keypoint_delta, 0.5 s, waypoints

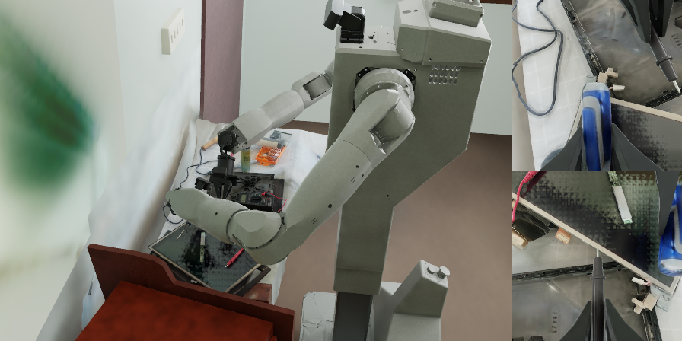R -116 1234 1616, -10 71 -69, -99 0 15, 11. L -196 1231 1551, 12 74 66, 89 21 -41, 21. Camera 1339, 0 56 83, 100 0 0

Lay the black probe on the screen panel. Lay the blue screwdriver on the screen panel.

R511500429479497501501497500 L484504483492495505531504490
